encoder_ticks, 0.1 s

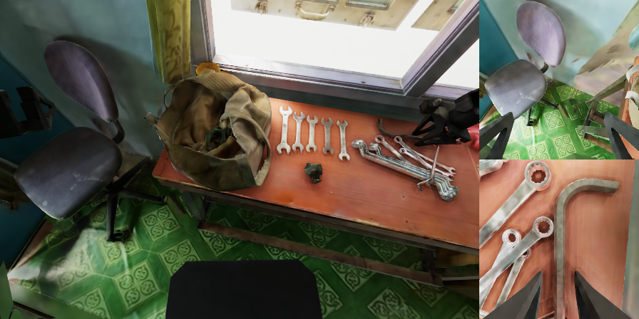R joints -60 50 69 -37 18 73 -27, 567 -494 13, 7 32 -94, 98 -22 0, 35. L joints 3 -30 20 124 28 11 -82, 491 412 210, 75 16 -65, 21 -98 0, 100. Torso joints 80. Base. Camera 219 25 501, 50 -2 -87, -2 -100 1
1367,2611,2830,1632,2256,2879,1736,35,2079,1704,2280,3453,2363,2170,1110,100,80,0,0,2048

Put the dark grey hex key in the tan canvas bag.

1365,2609,2830,1639,2256,2880,1744,35,2079,1704,2280,3453,2363,2170,1110,99,80,0,0,2048
